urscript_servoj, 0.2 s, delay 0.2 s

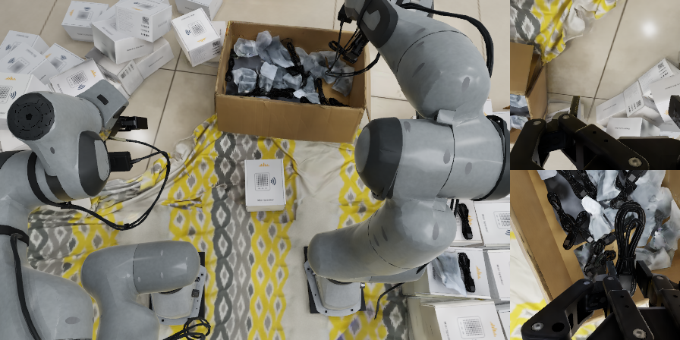R joints -6 6 -6 -111 18 120 102, 598 -318 294, 12 23 -97, 86 -51 -1, 26. L joints 3 -62 8 -162 5 125 8, 343 310 377, 43 2 -90, 0 100 2, 87. Camera -42 -7 1080, 33 -1 -94, -5 -100 -1
servoj([-0.0986, 0.1036, -0.1070, -1.9408, 0.3085, 2.0971, 1.7717]) # right
rq_move(181) # right
servoj([0.0517, -1.0879, 0.1412, -2.8255, 0.0897, 2.1817, 0.1389]) # left
rq_move(1) # left

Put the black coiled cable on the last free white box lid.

servoj([-0.1597, -0.2075, -0.1644, -2.2373, 0.2067, 2.0834, 1.8551]) # right
rq_move(254) # right
